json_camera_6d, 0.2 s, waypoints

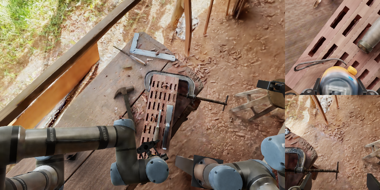R 480 -36 636, 8 -18 98, 98 18 -5, 87. L 50 331 843, 0 28 96, 89 -43 12, 58. Camera 1013, 0 -28 -96
{"right": {"position": [0.480, -0.036, 0.636], "rotation": [0.172, -0.967, -0.187, 0.982, 0.184, -0.049], "gripper": 0.087}, "left": {"position": [0.050, 0.331, 0.843], "rotation": [-0.448, -0.857, 0.254, 0.894, -0.431, 0.124], "gripper": 0.058}}

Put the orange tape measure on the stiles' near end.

{"right": {"position": [0.480, -0.036, 0.636], "rotation": [0.172, -0.967, -0.188, 0.982, 0.184, -0.049], "gripper": 0.087}, "left": {"position": [0.050, 0.334, 0.850], "rotation": [-0.444, -0.859, 0.254, 0.896, -0.426, 0.124], "gripper": 0.019}}
